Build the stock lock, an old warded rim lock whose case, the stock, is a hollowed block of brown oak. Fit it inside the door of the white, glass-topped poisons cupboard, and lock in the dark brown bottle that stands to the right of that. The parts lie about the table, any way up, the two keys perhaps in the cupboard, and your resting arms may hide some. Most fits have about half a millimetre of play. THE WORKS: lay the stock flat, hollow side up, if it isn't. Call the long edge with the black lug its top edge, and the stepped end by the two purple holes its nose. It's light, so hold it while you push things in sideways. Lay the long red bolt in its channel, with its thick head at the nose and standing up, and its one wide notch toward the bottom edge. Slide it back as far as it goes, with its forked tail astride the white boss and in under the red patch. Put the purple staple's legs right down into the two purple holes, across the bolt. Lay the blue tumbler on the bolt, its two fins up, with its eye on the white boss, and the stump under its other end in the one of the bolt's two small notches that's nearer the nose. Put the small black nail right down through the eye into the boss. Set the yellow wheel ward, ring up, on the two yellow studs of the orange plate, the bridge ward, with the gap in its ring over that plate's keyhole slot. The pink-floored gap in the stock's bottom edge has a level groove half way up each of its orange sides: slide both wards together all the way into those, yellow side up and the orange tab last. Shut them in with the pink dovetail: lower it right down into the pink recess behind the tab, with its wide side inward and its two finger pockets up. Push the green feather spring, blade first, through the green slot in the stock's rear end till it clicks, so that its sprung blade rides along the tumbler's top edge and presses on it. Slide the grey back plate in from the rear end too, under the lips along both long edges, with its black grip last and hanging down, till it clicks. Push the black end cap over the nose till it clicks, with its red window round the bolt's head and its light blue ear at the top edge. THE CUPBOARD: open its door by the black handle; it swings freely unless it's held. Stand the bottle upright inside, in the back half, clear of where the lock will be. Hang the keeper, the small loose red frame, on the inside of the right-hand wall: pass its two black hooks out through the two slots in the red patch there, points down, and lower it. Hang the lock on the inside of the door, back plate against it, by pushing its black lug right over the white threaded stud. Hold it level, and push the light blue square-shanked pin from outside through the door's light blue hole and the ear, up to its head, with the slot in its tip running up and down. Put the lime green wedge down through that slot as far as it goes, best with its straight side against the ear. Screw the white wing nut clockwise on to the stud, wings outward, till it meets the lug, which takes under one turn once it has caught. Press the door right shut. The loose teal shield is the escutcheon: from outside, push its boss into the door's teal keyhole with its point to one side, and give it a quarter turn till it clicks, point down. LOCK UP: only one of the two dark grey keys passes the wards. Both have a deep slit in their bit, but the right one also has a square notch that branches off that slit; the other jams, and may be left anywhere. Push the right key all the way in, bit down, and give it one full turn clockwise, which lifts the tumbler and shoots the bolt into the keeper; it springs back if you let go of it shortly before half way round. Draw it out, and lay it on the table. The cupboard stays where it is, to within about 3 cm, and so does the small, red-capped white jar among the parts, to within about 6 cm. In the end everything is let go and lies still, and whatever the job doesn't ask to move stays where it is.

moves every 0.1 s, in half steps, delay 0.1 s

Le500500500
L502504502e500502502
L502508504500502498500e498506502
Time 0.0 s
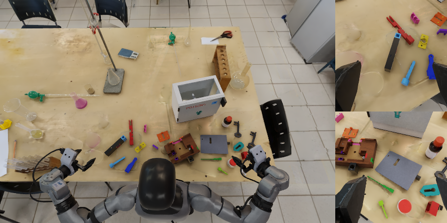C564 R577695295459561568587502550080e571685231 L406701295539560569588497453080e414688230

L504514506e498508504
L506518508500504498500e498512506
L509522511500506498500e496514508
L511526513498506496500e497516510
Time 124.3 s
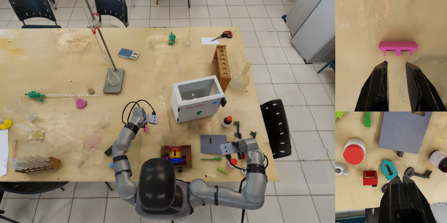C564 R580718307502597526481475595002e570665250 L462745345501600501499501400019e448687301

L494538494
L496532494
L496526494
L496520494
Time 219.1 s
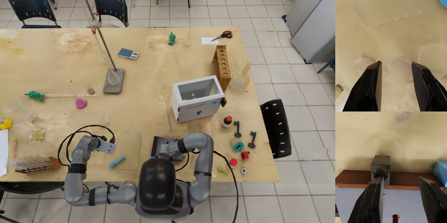C564 R494744293498600494401499510039e532670300 L416721313504596528467527410033e412677253

R532510496510506497500
R522518497508504498500
R514526499
R506532502
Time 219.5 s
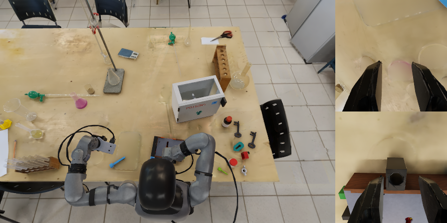C564 R498747293499600498401499513039e534670299 L416721313504596528467527410033e412677253

R504532502
R502528504
R500526504
R500520502
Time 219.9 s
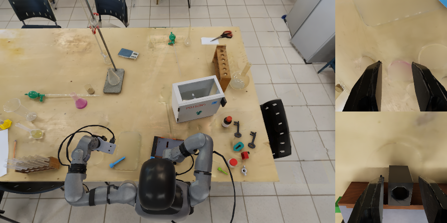C564 R499752292499600498401500513039e532674300 L416721313504596528467527410033e412677253

R500514502
R502506504
hold
hold
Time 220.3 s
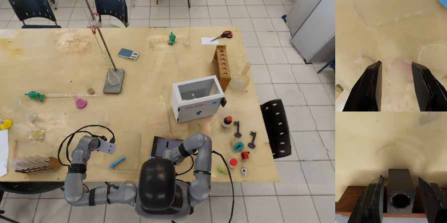C564 R498754292499600499401500513039e532676301 L416721313504596528467527410033e412677253

hold
hold
R500500500500500500473
R500500500500500500473
R500500500500502500484
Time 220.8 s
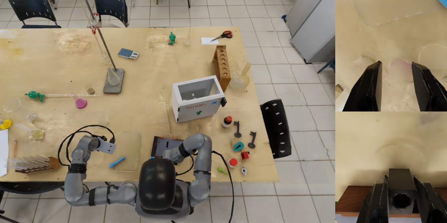C564 R499754292500600499401500513026e532676301 L416721313504596528467527410033e412677253

R498500500500500500488
R498500500500500500488
R498500500500500500488
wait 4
R516490499500492500490
R534480500500484500490
R558482499500474500490
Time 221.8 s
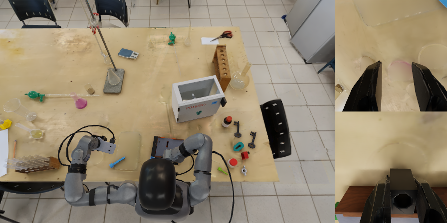C564 R500754292500600498401500511024e533675300 L416721313504596528467527410033e412677253

R568488498502466500490
R572494498502462500490
R576496497502462500490
R576498497502462500490
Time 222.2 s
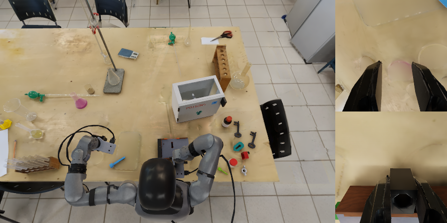C564 R512752292500600498400500494024e542669297 L416721313504596528467527410033e412677253

R578498497502462498490
R578498495500462498490e564494460
R580498495500462498490e569500454
R580500499502462498490
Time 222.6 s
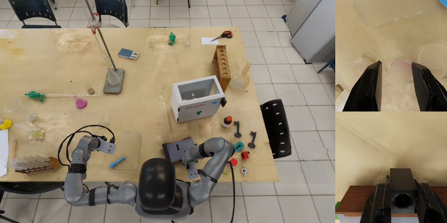C564 R525752290500600497404499473024e551666291 L416721313504596528467527410033e412677253

R574498506504458498490
R578498501502462498490
R580498499500462498490e547504447
R566506500502470498490e541516455
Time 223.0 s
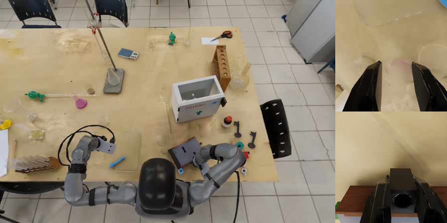C564 R538752290500600498412499453024e560666284 L416721313504596528467527410033e412677253

R554512503502474496490
R529510512504480498490
R518508507502488500490
R510506501e511512489
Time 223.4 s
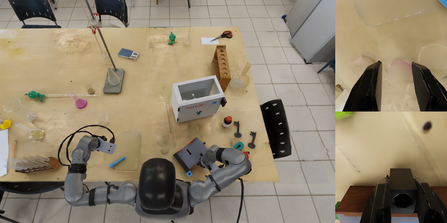C564 R547753290501600498420500441024e565668278 L416721313504596528467527410033e412677253

R508504500e511512489
R506500500
R506500500
R504500498
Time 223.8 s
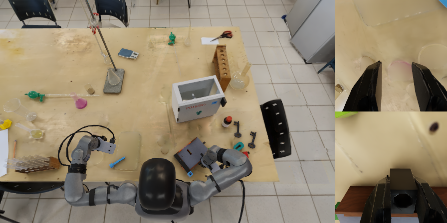C564 R547754291501600499421500439024e566669277 L416721313504596528467527410033e412677253

hold
hold
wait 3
R500500500500500498514
R498498500498498498514
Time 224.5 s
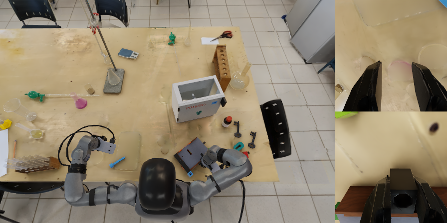C564 R548754291501600499421500439025e566670277 L416721313504596528467527410033e412677253

R496498502498498500511
R492498502
R492498504
R492498504
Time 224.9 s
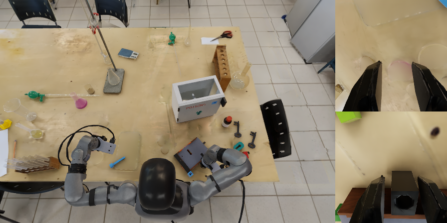C564 R548754290503600498421501439037e566670277 L416721313504596528467527410033e412677253

R492498504
R494500502
R496500502
hold
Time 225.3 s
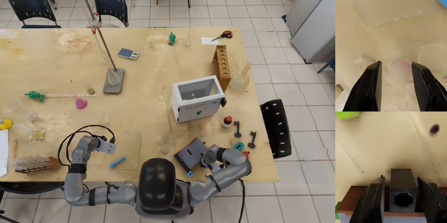C564 R548754291502600498421500439037e566669278 L416721313504596528466527410033e412677253

hold
hold
R500494500500500500529
R500490500500500500529
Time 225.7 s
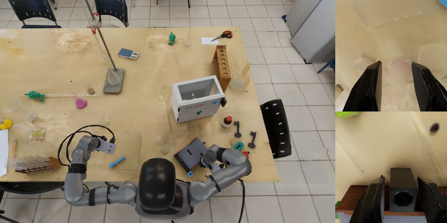C564 R548754291502600498421500438043e566669277 L416721313504596528466527410033e412677253

R500470498500500500516
R502454496
R503448510502514508500
R505456522505528516500
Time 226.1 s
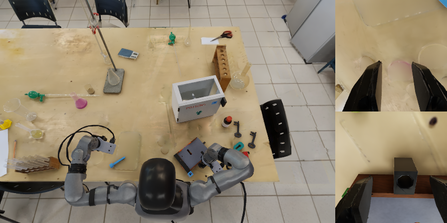C564 R548748293501600501421501439065e567667274 L416721313504596528466527410033e412677253

R510462539510544529500
R513464557516552535500
R518462567520556541500
R518458571521556543500
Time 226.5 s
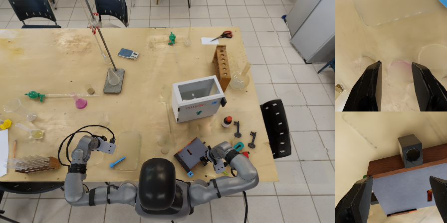C564 R549741299485598508408489462065e569666266 L416721313504596528466527410033e412677253

R521452575523556545500
R521448577525554547500
R523444577527554548500
R527444577527552548500
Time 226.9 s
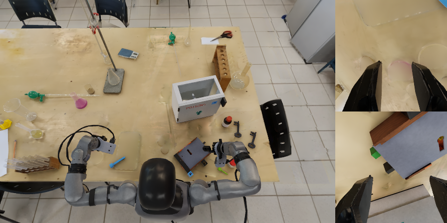C564 R552733311465589529406466490065e571667262 L416721313504596528466527410033e412677253

R529442576529552548500
R531442574529552550500
R533440574529550552500
R537438576529550552500
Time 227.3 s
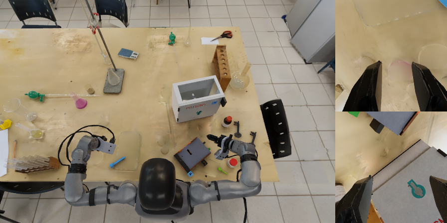C564 R556724323454570554420440510065e571668261 L416721313504596528466527410033e412677253

R537436576531548552500
R541436574533548554500
R543434574533548554500
R546432573533548554500
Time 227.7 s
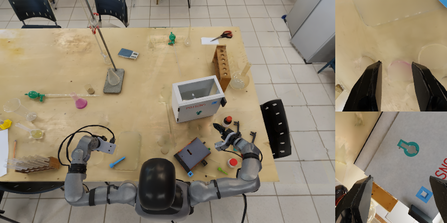C564 R561715335453545576447417516065e571669265 L416721313504596528466527410033e412677253

R546430573535546556500
R550432569535546556500
R548434561535542552500
R543436553533536546500
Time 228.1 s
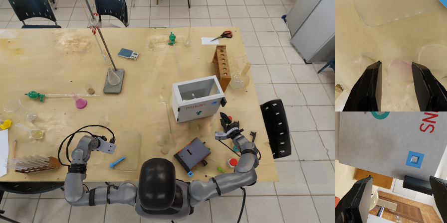C564 R567707346465517592481402511065e570672270 L416721313504596528466527410033e412677253

R532454536522524531500
R523466521515514517500
R516478507508508506500
R510484503506504502500
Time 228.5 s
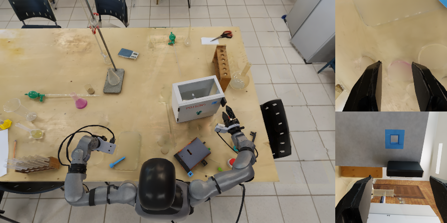C564 R571701352475502597498400502065e569674273 L416721313504596528466527410033e412677253

R510488501
R508488502
R508488502
R506492502
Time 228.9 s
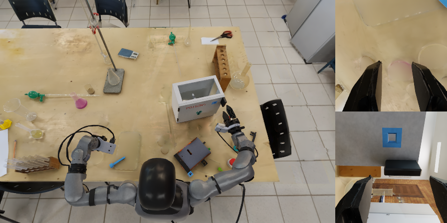C564 R572701352476501597499400500065e569674273 L416721313504596528466527410033e412677253

R506494502
R506496500
hold
hold
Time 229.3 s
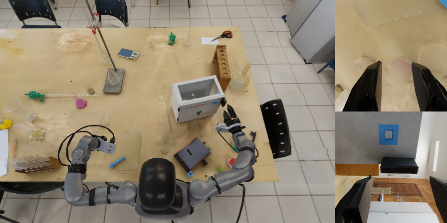C564 R572700352477500597498400499065e569674273 L416721313504596528466527410033e412677253

hold
R498500508
R497500518
R496500526
R492500529
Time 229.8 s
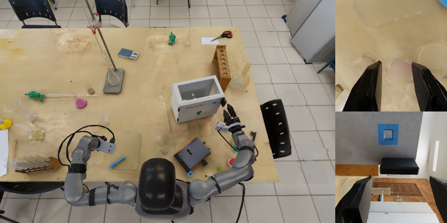C564 R572700354477499597498400499065e568674275 L416721313504596528466527410033e412677253

R496498528
R498498528
R497498524
R495496522
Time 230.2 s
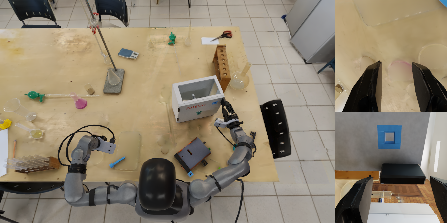C564 R571700359476500597499400499065e567677278 L416721313504596528466527410033e412677253

R499496516
R499498512
R500498508
R498500504
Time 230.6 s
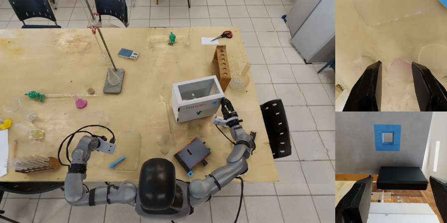C564 R571700361477499597499400499065e566678280 L416721313504596528466527410033e412677253

hold
hold
hold
R498500502500502500481
